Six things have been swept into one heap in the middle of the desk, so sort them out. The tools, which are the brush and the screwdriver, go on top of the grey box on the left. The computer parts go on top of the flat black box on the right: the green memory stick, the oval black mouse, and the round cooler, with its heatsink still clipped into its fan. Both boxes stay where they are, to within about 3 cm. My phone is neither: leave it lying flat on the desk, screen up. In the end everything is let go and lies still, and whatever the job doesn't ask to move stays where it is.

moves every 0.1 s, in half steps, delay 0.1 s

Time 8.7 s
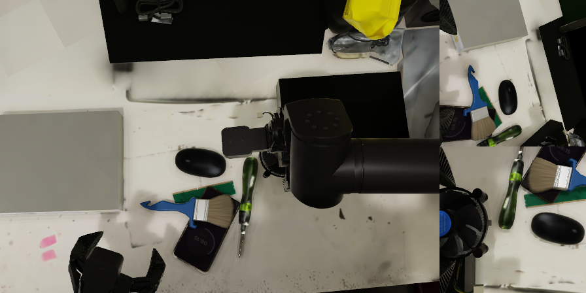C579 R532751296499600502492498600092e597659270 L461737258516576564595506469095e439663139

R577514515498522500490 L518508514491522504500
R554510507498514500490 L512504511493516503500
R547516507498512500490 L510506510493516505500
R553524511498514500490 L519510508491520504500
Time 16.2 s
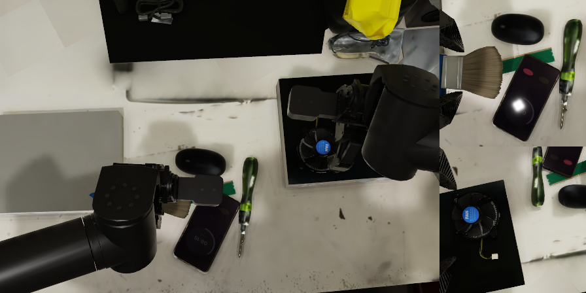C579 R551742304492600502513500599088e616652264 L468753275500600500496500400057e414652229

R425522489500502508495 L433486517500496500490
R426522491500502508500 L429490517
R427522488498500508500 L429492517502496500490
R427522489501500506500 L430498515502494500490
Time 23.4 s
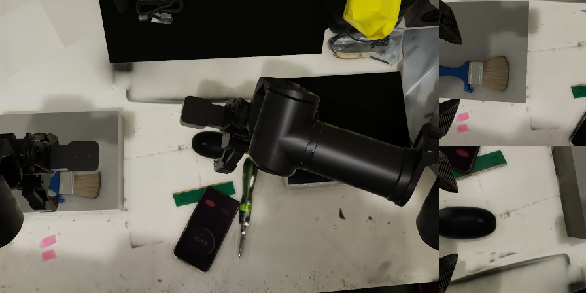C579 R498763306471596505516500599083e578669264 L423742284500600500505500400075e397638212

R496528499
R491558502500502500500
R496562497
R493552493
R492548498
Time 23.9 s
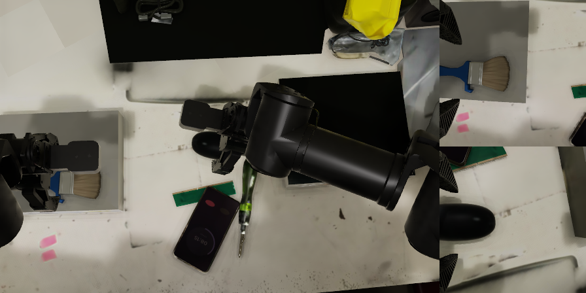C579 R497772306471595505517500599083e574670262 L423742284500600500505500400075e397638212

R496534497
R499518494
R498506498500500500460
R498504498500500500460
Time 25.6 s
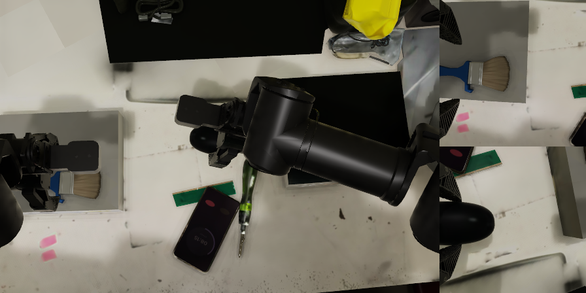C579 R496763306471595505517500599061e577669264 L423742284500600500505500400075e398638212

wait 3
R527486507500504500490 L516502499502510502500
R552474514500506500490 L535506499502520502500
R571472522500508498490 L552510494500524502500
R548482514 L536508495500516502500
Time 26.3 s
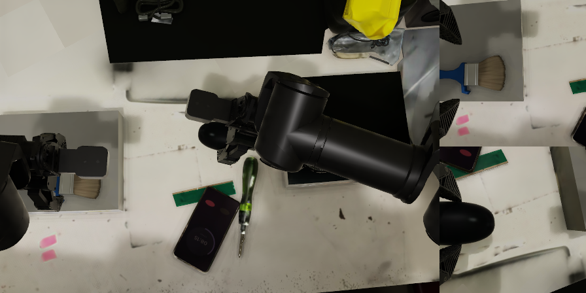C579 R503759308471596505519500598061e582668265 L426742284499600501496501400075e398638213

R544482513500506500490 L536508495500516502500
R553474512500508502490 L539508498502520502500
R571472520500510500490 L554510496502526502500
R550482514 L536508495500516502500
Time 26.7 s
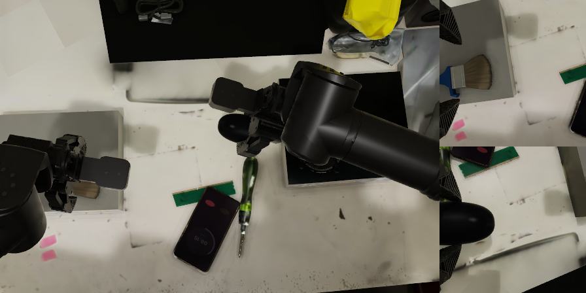C579 R513754311471596507524500597061e591666265 L433743284496600503483502402075e399640215

R549484512500504500490 L538508495500516502495
R555480511500506500490 L539506498502520502495
R571476522502510498490 L552510494500526502500
R548484514500506500490 L534506494500516502500
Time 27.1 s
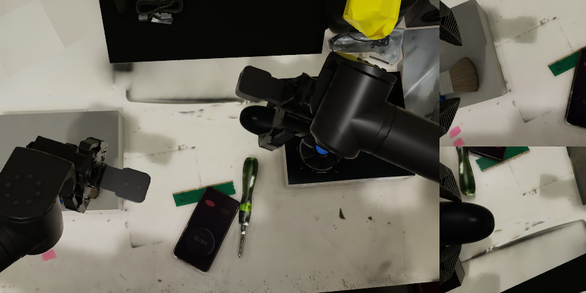C579 R523750314472596508528500596061e600664264 L441745284495600504470502405072e401642217

R551490512500506500490 L535506497500516502500
R560490514500506500490 L539508498501520504500
R575488521500508500490 L552510496502524502500
R550492514500506500490 L536508495500516500500
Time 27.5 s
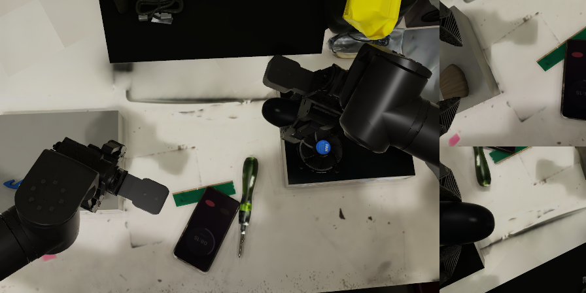C579 R535747317472596509532500595061e608661262 L448746284493600506457502410071e403643220

R552498514500506500490 L534506494500516502500
R558502514500508500490 L539506498501522504500
R580504520500510498490 L552510494502526502500
R553504512500506500490 L534506494500516502500
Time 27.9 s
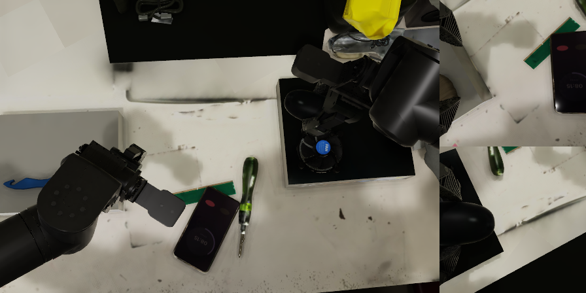C579 R546746320472595511536500593061e615658260 L455747283492599508445502416071e405645223

R555508513500508500490 L534506494500516502494
R562512514500508500490 L541508500502520502494
R580516518498510498490 L550510496499524504495
R555512511498506498490 L531506496500516502500
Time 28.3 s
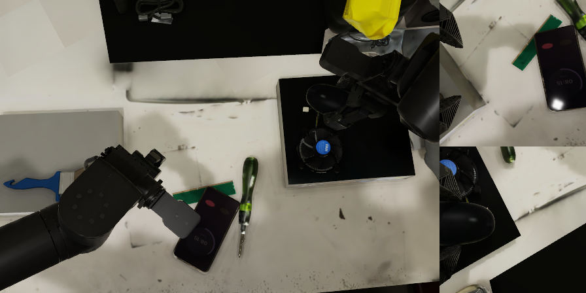C579 R557747323472595512541500591061e620655257 L462748283491599509435501424067e408647227

R553514512500506500490 L533506496502516502500
R560516516500508500490 L537508497504520503500
R582520518498512498490 L550510494502524502500
R553512512500506500490 L531506496500516500500
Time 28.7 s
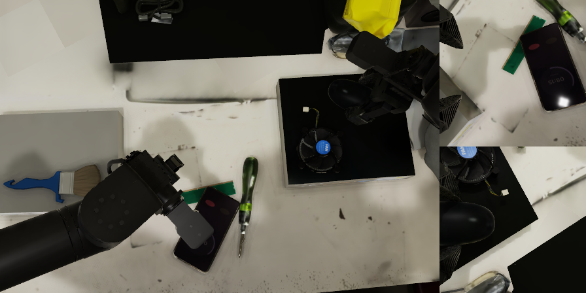C579 R568749326473595513545500589061e624654255 L469749283490599512425501434066e412648230

R545530509500506500490 L537506497502518500500
R543550509 L547510499504526501500
R544552505498506498490 L552510494504524501500
R521550498 L552510496504526501500
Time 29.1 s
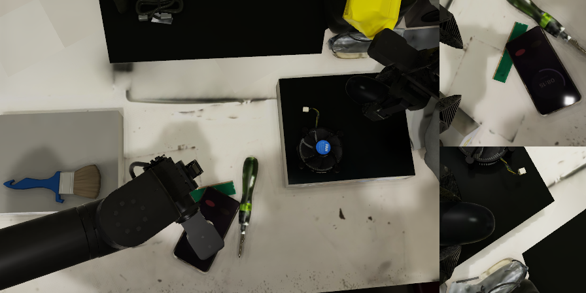C579 R578755329474595515548500588061e625654254 L477751282492598516416501446066e415650233

R502554498 L564512494504534503500
R499538496 L575514494505538503500
R499518494 L574514496506538501500
L573514494506538501500
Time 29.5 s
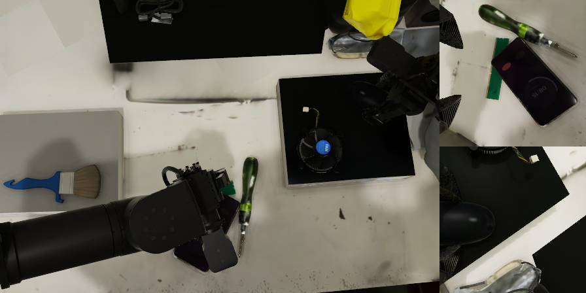C579 R579762329474596514549500587061e622656254 L490753282494598521406502467066e422652238

L570512496506536501500
L566512495506534501500
L556510497505528503500
L545508497504524503500
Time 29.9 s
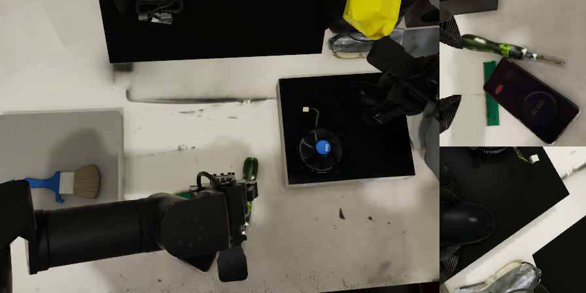C579 R579763329474596514549500587061e622657254 L503755282499596527400501491066e429653243

L527506497500514500500
L521504498500510500500
L523504496502512500500
L527504497502512500500
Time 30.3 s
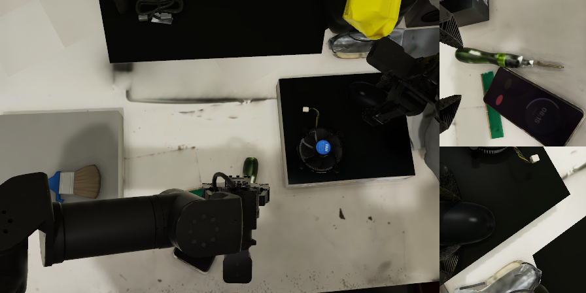C579 R579763329474596514549500587061e622657254 L509756281501596528400501502066e433653246

L519506498502510500500
L517504497502508500500
L515504495500508500500
L517502497500508500500
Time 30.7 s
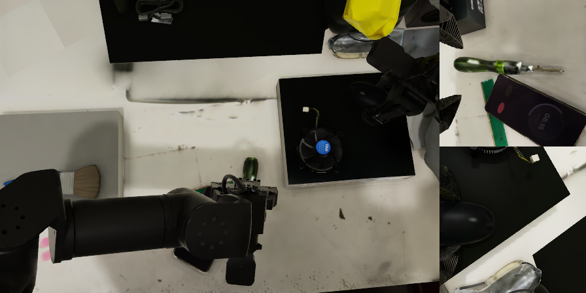C579 R579763329474596514549500587061e622657254 L512757281503596529400500509066e436654247

L516502499502508500500
L513502498
L507502497
L503502496
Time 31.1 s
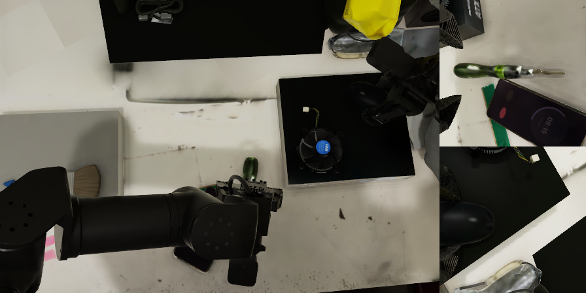C579 R579763329474596514549500587061e622657254 L515757281504595530401500512066e438654248

L503502496
L503502496
L503502496
L503502496
L503502496
L503500496
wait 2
R498500500500500500520 L502530502500500500494
R498500500500500500520 L503560505500500500494
R500500500500500500518 L498548500498500502495
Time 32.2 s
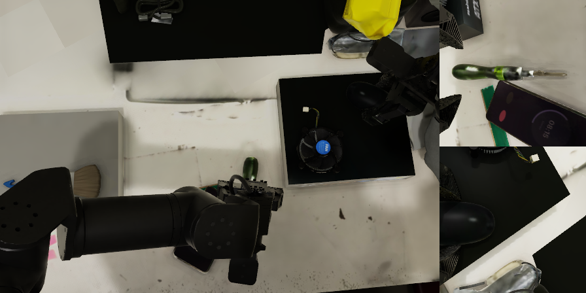C579 R579763329474595515549500587066e622657254 L515761282504595530401500513063e439655248

R500500500500500500509 L498544500498500502495
L503552507
L500554502
L500544502e518528483
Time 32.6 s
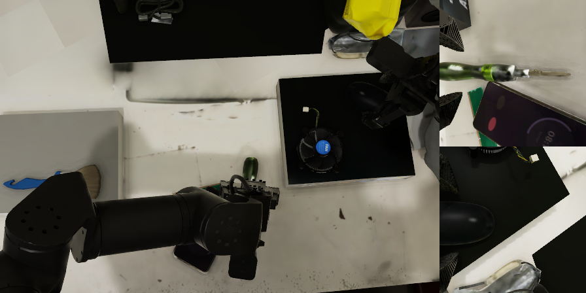C579 R579763329474595515549500587080e622657254 L516771283504595530401500513058e444659247

L500528502e507522483
L500516498
L502504498500500498460
L502500502500500498460
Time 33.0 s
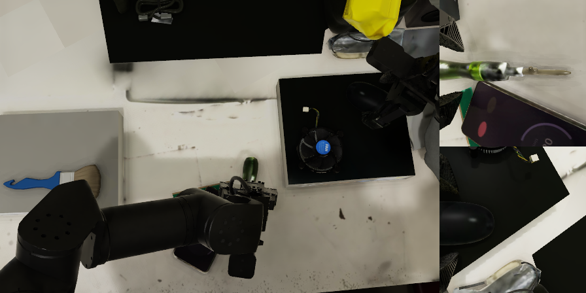C579 R579763329474595515549500587080e622657254 L515776283504596529401500513054e446663244

L500500502500500500460
L498500502500498500467
L498500502500498500470
L498500500500498500470
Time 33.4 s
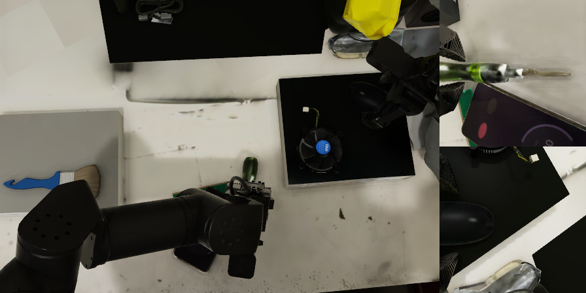C579 R579763329474595515549500587080e623656254 L516776283504595530401500514031e446663244

L498500500500500500470
R505470497 L498488500
R509442494 L500476502
R515430499 L499472504
R513454498 L501480506
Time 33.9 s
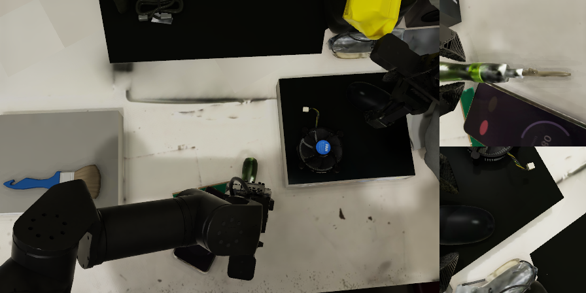C579 R579756328474595514549500587080e626654253 L515773283504596529401500514031e444662245

R506438499 L499448504
R504408499 L499410504e461478500
R504428509 L504430511e472486498
R504470509 L507472507
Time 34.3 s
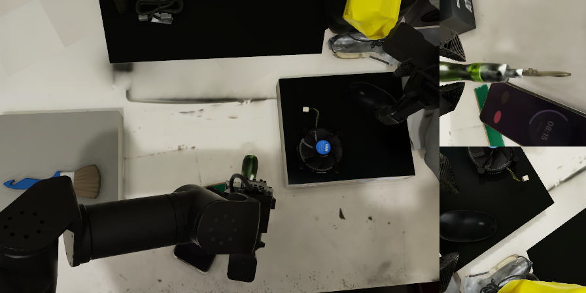C579 R581743327474596514549501587080e630648252 L515763283503596529401499514031e440659245

L502496500
hold
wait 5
L470492506500486500490
L441486511500474500490
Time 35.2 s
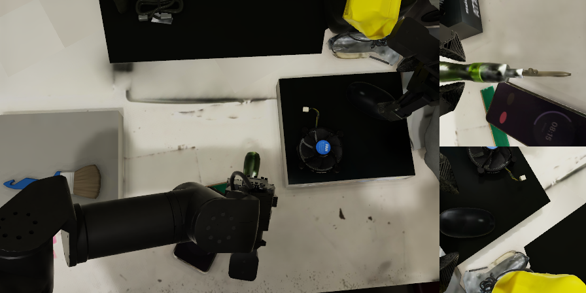C579 R581741328474595515549500587080e631647252 L515760283504595530401500512031e438659245

L443488511500476500490
L445486508498476500490
L439482508498472498490
L445486511500474500490
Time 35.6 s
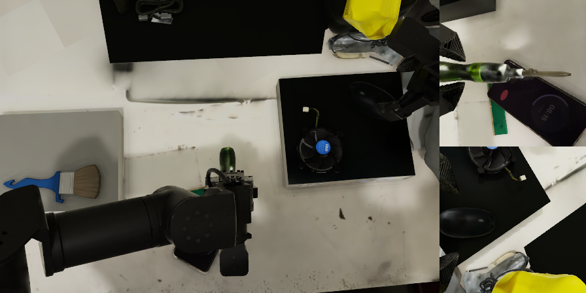C579 R581741328474595515549500587080e631647252 L503758285498596529400500494031e431658241

R477506483500486498500 L445486509500476500490
R452512466499474496500 L441484509500472498490
R449510467499476496500 L441486509500474500490
R447508469501476496505 L445486508500476500490
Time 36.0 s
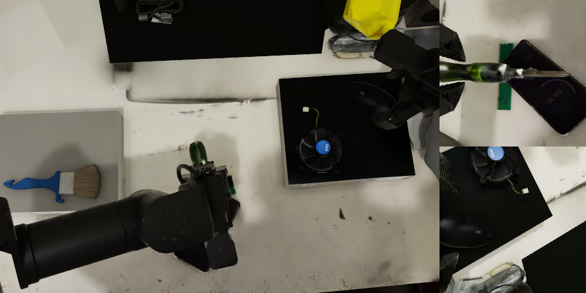C579 R576743323475596511540500592080e631647253 L490755288492595529403500475031e424657236

R444510464501472496505 L439484510500472498490
R445510467500474498505 L443488509500476500490
R447508469501474496505 L445488509500476500490
R443510466501470494500 L439488510500472500490e477502471
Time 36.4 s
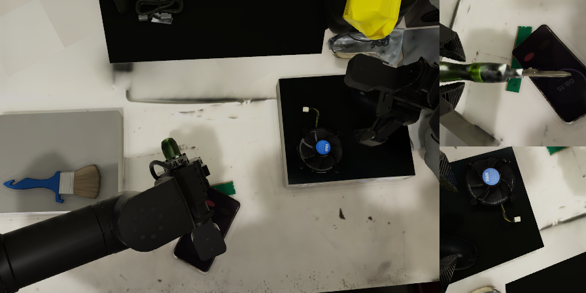C579 R567745316477597507524499597085e628648255 L479752290488595527409500459031e418655232

R445508469499474496500 L443490511500476500490e481502474
R445508469500476498500 L445492508500474498490
R441510468501472496500 L437492510500470498490
R447510467499474496500 L443494509500476500490
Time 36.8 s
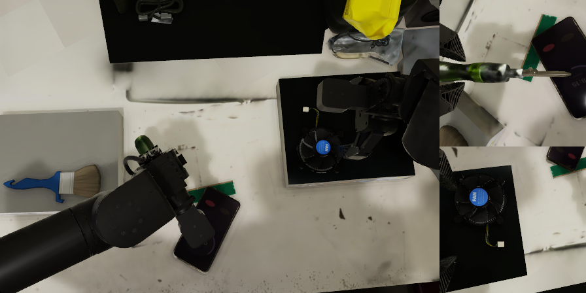C579 R557748309480598502506499600087e625650257 L467750292483596524418500443031e415655228

R445508469500474498506 L443496511500476500490
R442508466501470496506 L435496509500472500490
R445508467501474496505 L441496511500474502490
R443508470500474498505e467518514 L443498509500474500490
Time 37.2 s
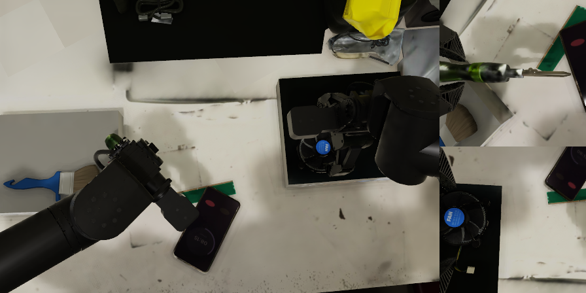C579 R548750302483598498487500599091e619652261 L455749294479595521430500429031e411654225

R443510466501472496500e462520515 L436500512500472500490
R448510465498476498500 L439500510500476500490
R448510465501474496500 L443502511500476500490
R441510468505470497500 L436504512500470500490
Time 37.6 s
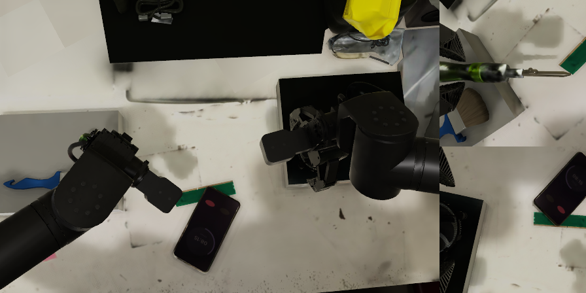C579 R538753295486599495470501595094e613655264 L444749295476596517443500418031e410653223

R445510469504474499500 L443502511502474500490
R449508469505476497500 L443504511502476500490
R443510466505472495500 L435508509500472500490
R447510467503474496500 L439506510500474502490
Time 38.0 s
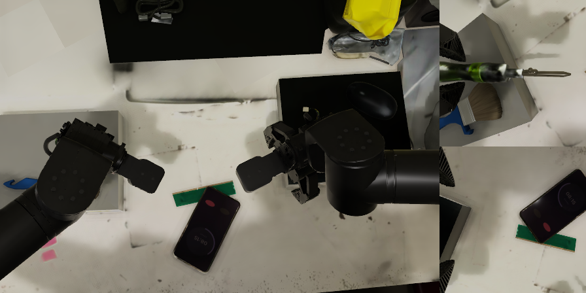C579 R528755288490599495453499588095e606657267 L432750297473596512459500409031e409653222

R449510469502474498500 L441504511500474500490
R445512469505470497500 L437508510500472500490
R449508469505474497500 L443506511502476500490e506510499
R447508469505474497500 L445506511500476500490e510512502
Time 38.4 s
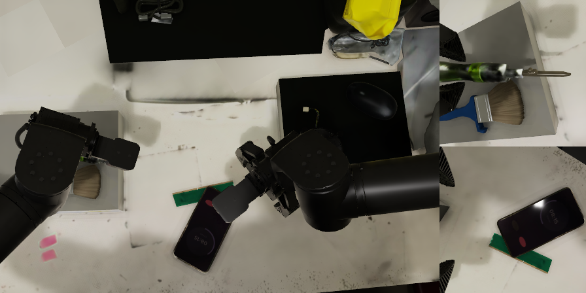C579 R519758280493600496437499578095e596659270 L420751299471595507477500403031e410653223

R443512466505472497500 L439508510500472500490
R447510469504474499500 L445506509500474500490
R449508469505474497500 L451514509500478500490
R451510472505474495500 L457520512500480500490
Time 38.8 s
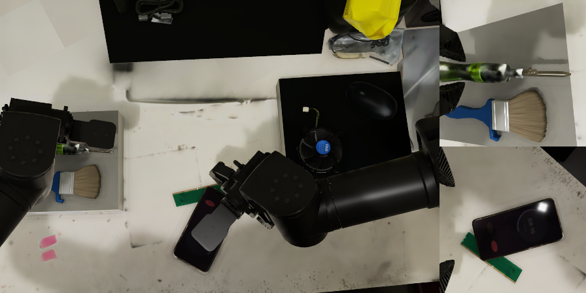C579 R509760273496600497425499566095e586660271 L409752301470595501494500400031e412654224

R449508469505476497500e448512496 L457518510500482500490
R470504486502486498500e473510493 L476508507502490500490
R477506483500488500500 L491508504
R476506487502488498500 L502514502
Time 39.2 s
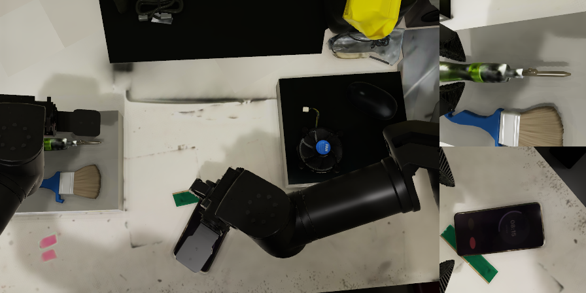C579 R502761268498600498417500555095e578662271 L402755302470595499504500400031e414656226

R473504484502488498500 L502518500
R475502491502490500500 L500514500
R481502494502492500500 L500512498
R486502497502492498500 L502510498
